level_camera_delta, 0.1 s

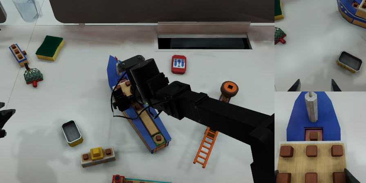R -12 627 442, -33 71 62, 88 -1 47, 77. L -321 531 318, 39 64 66, 86 0 -51, 35. Camera 719, 0 82 57, 100 0 0

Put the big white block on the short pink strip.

R500500500500500500511 L500500500500500500501
